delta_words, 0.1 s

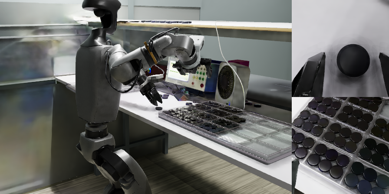R 166 182 991, 35 61 71, 89 2 -46, 82. L 53 359 1283, 59 75 -28, -43 0 -90, 44. Camera 390, 0 25 97, 100 0 0

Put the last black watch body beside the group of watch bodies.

R right 0 L up 1 near 1 tipnear 1 open 1
